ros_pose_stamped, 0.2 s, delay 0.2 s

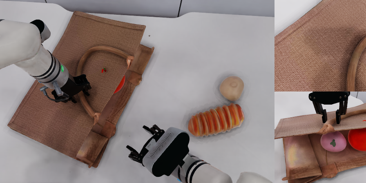R 313 33 94, 42 57 -71, 81 -58 1, 55. L 413 191 104, 2 -20 -98, 51 -84 18, 30. Camera 162 31 937, 31 2 -95, 7 -100 0
right_pose: {position: {x: 0.3128, y: 0.0334, z: 0.0940}, orientation: {x: -0.821, y: -0.422, z: -0.343, w: 0.173}}
right_gripper: {position: 0.0548}
left_pose: {position: {x: 0.4128, y: 0.1912, z: 0.1042}, orientation: {x: 0.959, y: 0.264, z: -0.016, w: 0.098}}
left_gripper: {position: 0.0296}

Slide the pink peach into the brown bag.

right_pose: {position: {x: 0.3127, y: 0.0334, z: 0.0942}, orientation: {x: -0.821, y: -0.422, z: -0.342, w: 0.173}}
left_pose: {position: {x: 0.4110, y: 0.2013, z: 0.1628}, orientation: {x: 0.960, y: 0.263, z: -0.016, w: 0.098}}
left_gripper: {position: 0.0543}
